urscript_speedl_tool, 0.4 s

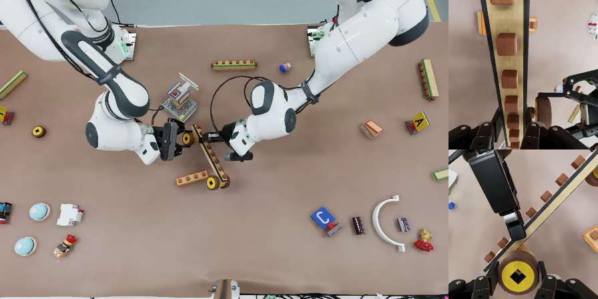R -152 913 384, 63 73 27, -14 45 -88, 52. L -89 919 381, -76 64 10, -64 -72 -27, 31. Camera 1038, -2 94 35, 100 2 0

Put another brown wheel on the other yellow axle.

speedl(in_tool([0.002, 0.004, 0.006, 0.00, 0.00, 0.00]), a=5) # right
rq_move(223) # right
speedl(in_tool([0.000, 0.000, 0.000, 0.00, 0.00, 0.00]), a=5) # left
rq_move(255) # left
